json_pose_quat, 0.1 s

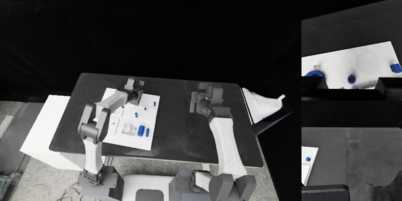R 332 -250 207, 72 1 -69, 1 -100 -1, 72. L 453 100 44, 56 -18 -81, -32 -95 -1, 33. Camera -118 -5 913, 56 1 -83, 5 -100 3
{"right": {"position": [0.332, -0.250, 0.207], "rotation": [0.004, -0.920, -0.001, -0.392], "gripper": 0.072}, "left": {"position": [0.453, 0.100, 0.044], "rotation": [0.045, 0.938, -0.156, 0.307], "gripper": 0.033}}

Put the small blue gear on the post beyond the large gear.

{"right": {"rotation": [0.004, -0.920, -0.001, -0.391]}, "left": {"position": [0.465, 0.097, 0.040], "rotation": [0.048, 0.936, -0.154, 0.314]}}
